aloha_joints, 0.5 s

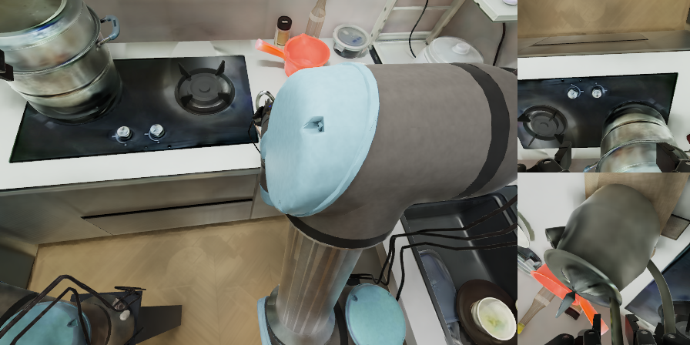R joints 93 -67 137 -220 -99 -29, 568 -156 147, 86 -11 -50, -18 85 -49, 29. L joints 73 -127 112 -102 -82 -17, 367 347 424, 47 1 -88, -3 100 0, 87. Camera 42 -28 745, 44 -10 -89, -6 -99 8
[1.278, -2.217, 1.958, -1.780, -1.426, -0.291, 1.00, 1.632, -1.164, 2.400, -3.844, -1.734, -0.503, 0.33]

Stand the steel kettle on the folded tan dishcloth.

[1.278, -2.217, 1.958, -1.780, -1.426, -0.291, 1.00, 1.685, -1.464, 2.564, -3.704, -1.776, -0.478, 0.33]
